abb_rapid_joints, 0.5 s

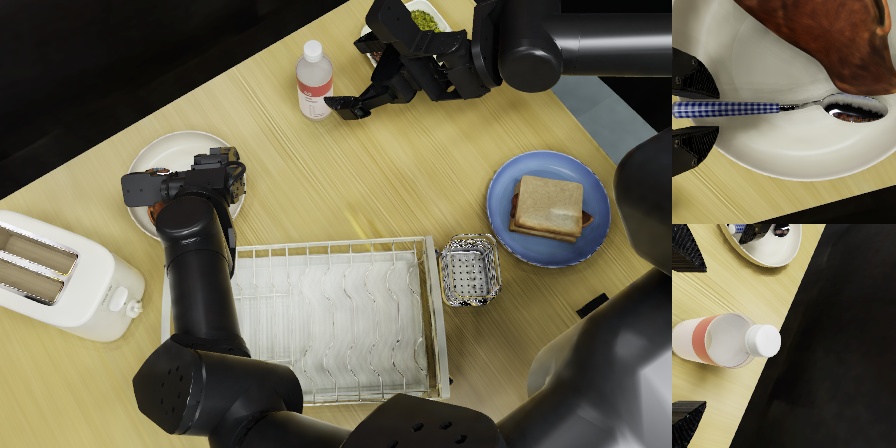R joints -39 -34 64 -90 -60 27 -20, 550 -45 158, 66 39 -64, 51 -86 -1, 105. L joints -38 25 -49 -50 132 13 36, 557 173 41, 40 -29 -87, 77 -41 49, 25. Camera 107 256 1056, 25 -17 -95, -56 -83 0
T_ROB_R: MoveAbsJ [-39.2,-34.4,64.1,-89.9,-59.6,27.0,-20.2], vmax, fine, tool0;
T_ROB_R: g_MoveTo 105.2;
T_ROB_L: MoveAbsJ [-37.6,24.6,-49.0,-50.5,132.0,13.2,36.2], vmax, fine, tool0;
T_ROB_L: g_MoveTo 24.7;

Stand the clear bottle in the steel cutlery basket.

T_ROB_R: MoveAbsJ [-42.9,-21.5,66.1,-67.1,-54.1,21.2,-12.1], vmax, fine, tool0;
T_ROB_L: MoveAbsJ [-30.9,34.9,-44.2,-72.6,135.5,7.7,45.3], vmax, fine, tool0;
T_ROB_L: g_MoveTo 26.3;
